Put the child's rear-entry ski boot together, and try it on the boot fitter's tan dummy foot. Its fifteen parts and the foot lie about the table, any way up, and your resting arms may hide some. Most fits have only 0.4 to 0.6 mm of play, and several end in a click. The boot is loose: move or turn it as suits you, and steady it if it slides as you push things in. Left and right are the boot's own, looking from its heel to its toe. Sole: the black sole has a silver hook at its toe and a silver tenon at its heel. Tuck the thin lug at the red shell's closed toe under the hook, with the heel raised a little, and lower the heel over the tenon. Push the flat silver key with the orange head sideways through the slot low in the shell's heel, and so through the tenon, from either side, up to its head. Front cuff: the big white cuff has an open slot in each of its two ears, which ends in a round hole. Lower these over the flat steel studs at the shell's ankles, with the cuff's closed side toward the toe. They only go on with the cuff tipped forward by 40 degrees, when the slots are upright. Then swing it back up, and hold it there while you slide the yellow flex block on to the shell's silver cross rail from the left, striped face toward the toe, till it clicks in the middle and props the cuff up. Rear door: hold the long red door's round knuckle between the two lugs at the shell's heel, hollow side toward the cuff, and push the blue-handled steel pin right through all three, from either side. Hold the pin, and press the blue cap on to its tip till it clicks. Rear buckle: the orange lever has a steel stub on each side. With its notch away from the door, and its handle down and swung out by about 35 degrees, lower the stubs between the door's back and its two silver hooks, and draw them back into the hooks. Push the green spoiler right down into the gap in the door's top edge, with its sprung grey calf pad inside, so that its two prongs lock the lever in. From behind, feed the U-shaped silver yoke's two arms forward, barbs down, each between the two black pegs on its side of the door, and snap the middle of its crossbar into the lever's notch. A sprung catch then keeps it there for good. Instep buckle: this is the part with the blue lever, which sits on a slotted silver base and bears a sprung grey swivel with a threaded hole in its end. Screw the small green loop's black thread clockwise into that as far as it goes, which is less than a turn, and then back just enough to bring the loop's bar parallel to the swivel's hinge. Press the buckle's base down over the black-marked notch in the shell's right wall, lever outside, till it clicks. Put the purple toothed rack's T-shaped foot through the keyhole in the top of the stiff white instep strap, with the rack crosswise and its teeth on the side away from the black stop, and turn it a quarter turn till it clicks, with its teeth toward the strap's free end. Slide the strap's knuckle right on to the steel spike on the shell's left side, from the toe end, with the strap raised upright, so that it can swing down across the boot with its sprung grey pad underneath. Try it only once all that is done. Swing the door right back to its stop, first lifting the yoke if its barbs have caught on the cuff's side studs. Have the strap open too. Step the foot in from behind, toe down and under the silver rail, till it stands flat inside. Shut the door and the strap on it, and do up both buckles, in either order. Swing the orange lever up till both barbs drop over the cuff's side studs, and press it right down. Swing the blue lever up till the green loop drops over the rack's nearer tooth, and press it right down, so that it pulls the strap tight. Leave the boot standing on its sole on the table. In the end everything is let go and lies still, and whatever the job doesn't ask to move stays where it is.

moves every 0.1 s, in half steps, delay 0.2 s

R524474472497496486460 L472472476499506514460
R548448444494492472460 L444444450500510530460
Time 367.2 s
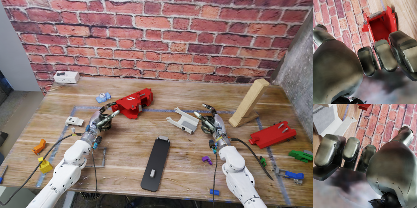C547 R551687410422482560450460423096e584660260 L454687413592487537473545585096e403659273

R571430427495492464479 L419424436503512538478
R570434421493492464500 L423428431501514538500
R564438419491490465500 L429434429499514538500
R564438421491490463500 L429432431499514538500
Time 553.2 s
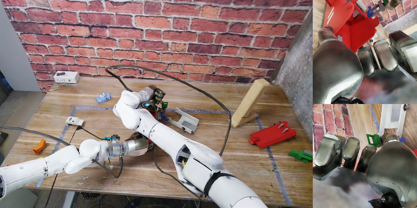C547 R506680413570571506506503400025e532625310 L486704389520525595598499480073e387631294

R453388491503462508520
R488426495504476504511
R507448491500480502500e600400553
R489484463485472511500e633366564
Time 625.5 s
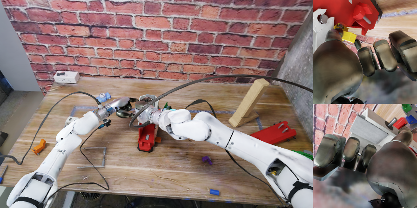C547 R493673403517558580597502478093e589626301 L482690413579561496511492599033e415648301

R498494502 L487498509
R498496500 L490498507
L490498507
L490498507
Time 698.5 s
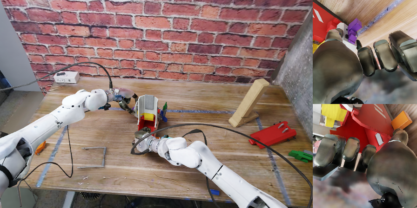C547 R490711387513570570598501481074e578653284 L474695421529595492519502598033e403624313

L492510503496500474490
L496506502497500484490
hold
R500500500500500500514 L502500500500500500514
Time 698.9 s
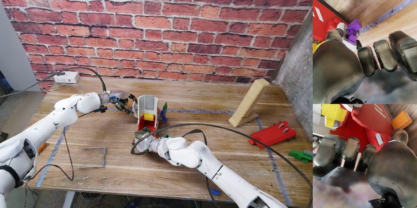C547 R490711387513570570598501481074e578653284 L472696421544589489519502598033e406626314

R500500500500500500512 L502500500500500500512
R500500500500500500512 L502500500500500500512
hold
R496500496
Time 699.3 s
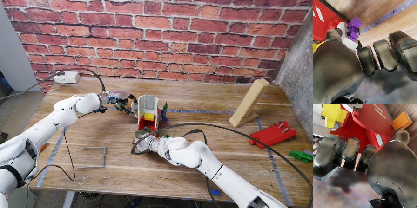C547 R490710387514570570598500480079e578653284 L472696421544589489519503598039e407626314

R498500496
hold
R498500496500500500515 L498500502500500500511
R498500496500500500515 L498498502500500500511
R494500494498498500508 L500496502500500500506
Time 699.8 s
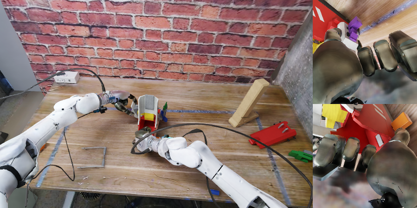C547 R491710388514570570598500480089e578653284 L472697421544589489519503598046e407626314

R494502494 L502496502
R494500494 L502496502
R494500494 L500496502
R492500495 L500496502
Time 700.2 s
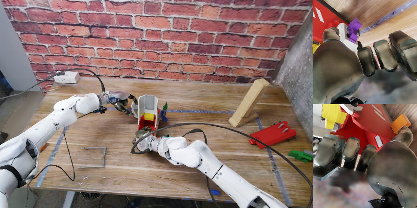C547 R491710387514570570598500480093e578653284 L472697421544589489519503598049e407626314

R492500495 L500496502
R492500495 L500496502
R492500495 L500496502
R492500495 L500496502
R494500494 L500496502
R494500496 L500496502
R496500496
R496500496
R496500498
R496500498
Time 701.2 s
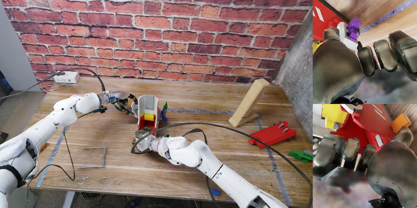C547 R490709386514571569598500480093e579653283 L472696421544589488519503598049e405625313

R496500496
R498500496
R498502496
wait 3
R493470464496500502500 L472466506500498500500
R487438431492498505500 L445430512500496500500
R495440436489496511500 L423438520500486498500
R511462455485498513500 L421468518498482496500
R524478468481500513500 L422500506494482496500
R517486483488500507500 L450510500494488498500
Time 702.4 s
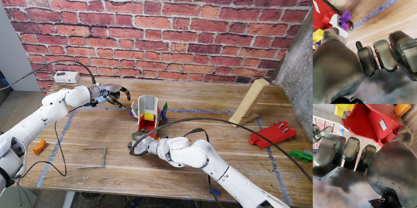C547 R488700374506579562598506483093e583652281 L458685424547588492511504599049e399622311

R535488483488500507500 L450508498496488496500
R546484467483498509500 L442506496494484494500
R564482465483500509500 L419510496494480494500
R547490483490502505500 L446510496496486496500
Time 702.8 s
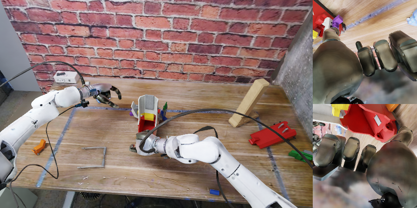C547 R492697369500584554598511483093e587650279 L449686424551586493502507600049e395622308

R553496486492502503500 L451510490496488496500
R563494477490502503500 L443506486495486492500
R583494480490504501500 L421508484495480492500
R559498488494504498500 L443512488496486496500
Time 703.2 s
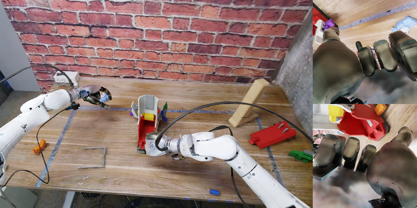C547 R502694364496588547597514482093e594647276 L438685423555583496493510599049e389622303

R560500494494506496500 L452510477496488494487
R566500491494506494500 L448502472497486488487
R584500494493508492500 L425506465497482490495
R560502496496506494500 L446510472498488494500
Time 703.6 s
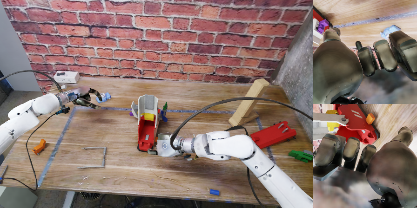C547 R513694362498590543597512479093e601643272 L427685420561580500483512598038e383621297

R560504502498506494500 L457506465500490494500
R568504501495508492500 L457498455503486490500
R583504504495512490500 L442500444505484490500
R560504504497508492500 L459510457502490494500
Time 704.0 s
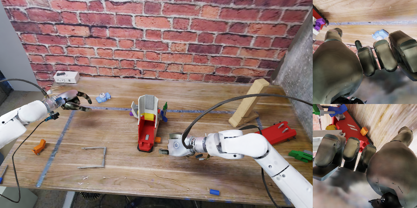C547 R527693361504592539596507473093e606638269 L416682414566574509473512596038e376619287

R559504506497510492500 L463510455504490496500
R567504507495512492500 L460498451509486491500e474484442
R583506512495514490500 L445500440509484491500e473476436
R561504510497510492500 L464514450504490496500
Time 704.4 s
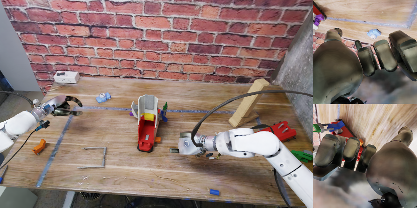C547 R538694363511592537594502467093e609635267 L407680406569569520465508593038e371615278

R559504510497510492500 L462518453502490498500
R565504511495514492500 L454506453508484495500
R582504518495516490500 L440508446508482497500
R557502514498512494500 L462520453502488498500
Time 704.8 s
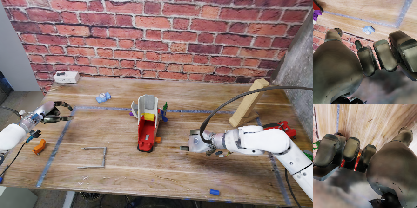C547 R548695364517593534592497461093e611632266 L400679400569565530457504590038e368612270

R557498516500512494500 L454522451504486498500
R565500517500514494500 L444520446506482498500
R580502522497518492500 L436526443504480498500
R555502514498514494500 L453524455500484498500
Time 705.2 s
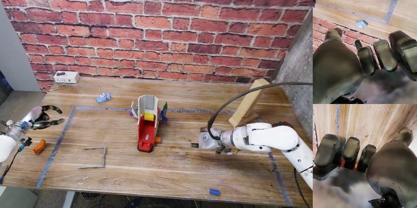C547 R560695367523592531588493453093e613630265 L392678394567562540449500586038e367611262

R555498516500514494500 L451528455500484498500
R563498517500516496500 L444520454504482500500e497526438
R582498522500518494500 L436524449504480500500e498542420
R557498516500512496500 L449516462502482496500
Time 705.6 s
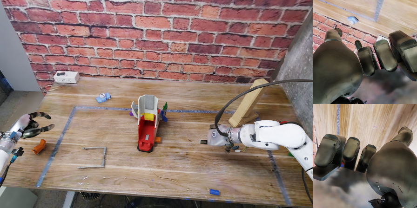C547 R573695371530592526582489444093e614627265 L381681385562560551438497579038e366612253

R557496516500514496500 L453512465502482496500
R566496519500518496500 L449510462504482498500e508534439
R580496522500520496500 L436520451504478500500e511542431
R555496516502514498500 L453514463504482498500
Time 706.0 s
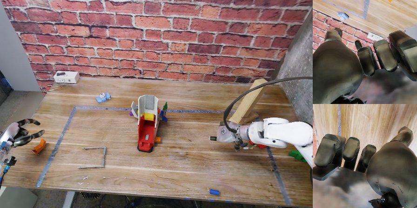C547 R584696374535591522575487436093e615626265 L371683378556558559429496571038e366617243

R555496516502514498500 L457508467504484498500
R565498515502516498500 L451516459504482498500
R580500518500520498500 L440526448502476498500
R557496514500514498500 L461522461500484500500
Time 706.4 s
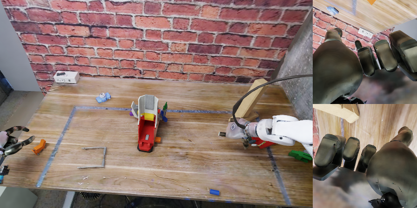C547 R596696377538591519568487428093e615625265 L361684372549554568421495561038e368621234

R555496516502514498500 L463520461500484500500
R563498517502518500500 L455520455502480498500
R578500518502522500500 L446530444502476498500
R553498514502514500500 L465524458500484498500
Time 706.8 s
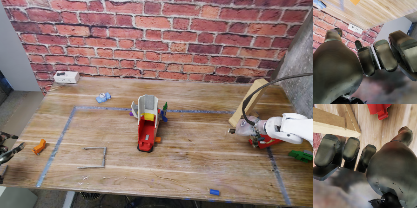C547 R608695379540590515560487421093e615624266 L353687364540553575414495550038e369623229

R549498514504514502500 L469526458500486498500
R559500518504518504500 L462528453502482498500e518522469
R578502520504522502500 L454538441500476498500e521526462
R551500514504514502500 L467530456500482498500
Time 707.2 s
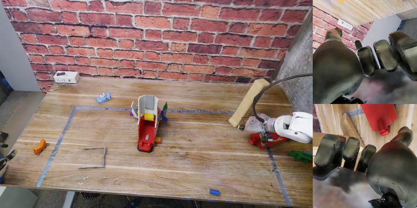C547 R617696382541590513552489415093e615624267 L347690358533551579409495542038e371625224

R545502519504514504500 L475524460502484498500
R556508522504518506500 L470528452502480498500
R572510527507522508500 L466540440500476498500
R545506519504514506500 L479532457498484498500
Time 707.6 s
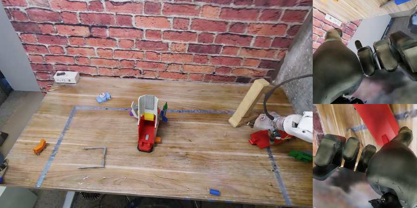C547 R629697385540591511542492410093e614624269 L339695349523550583404496529038e374629219

R540518521504512506500 L483532459500484498500
R540532529507512508500 L480536449500480498500e536538469
R546542529507514510500 L480548439498478496500e545544463
R528528522505510508500 L483534457500484494500
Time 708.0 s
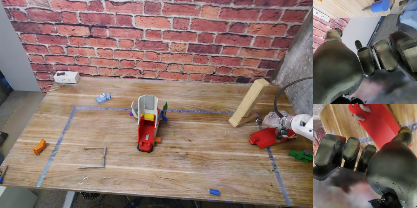C547 R640702390537592511533498405093e612624274 L335702339511551585401497515038e379633215

R509510513502506504500 L488522471502486498500
R501498508 L492522471500488500500
L496530466498488498500e537530479
L496526470498490498500e541532479
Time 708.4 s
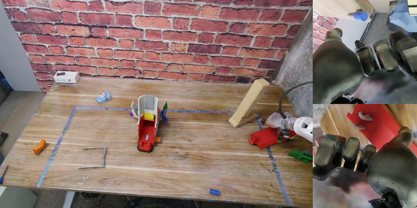C547 R643704392535593511529500404093e610625278 L333707333504550586400498506038e385639211

L492518477500490496500
L495510484502492498500
L497510486
L499514486500494500500e529520490
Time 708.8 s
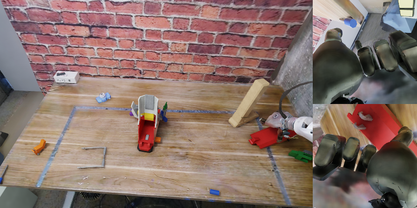C547 R643704392535593511529500404093e610625278 L332710329501551586400500501038e389642208

L497516484498494500500e533524488
L495514482500492498500
L495504490
L500502494
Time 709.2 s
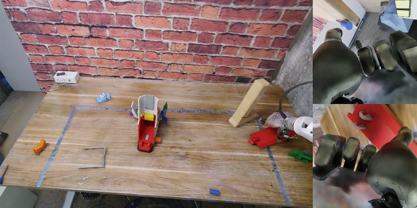C547 R643704392535593511529500404093e610625278 L331712327498551586400500498038e393645207

L500502496
L500502496
L500502496
L500502496
L500502496
L500504496
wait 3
R504514502 L499510510
R510528501 L500518524498498498500
R510536501 L502520532
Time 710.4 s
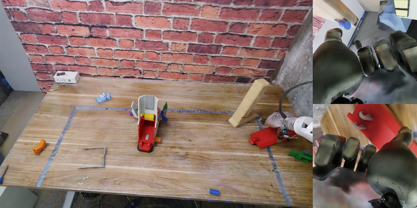C547 R644705392535593511529501404093e609625280 L331713327497551586400500496038e394647209

R508530503 L502514532e518530525
R504522504 L502512524e521528518
R504516504 L497510516
R504514504 L497508514
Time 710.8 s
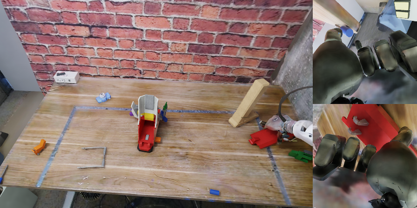C547 R645711393535593511529500404093e607625283 L332716332497551586400500496038e396651212

R504514504 L499508514
R502514504 L501510514
R502512502 L501510514500498500500e515516513
R500506502 L501506512500500500486e515516511
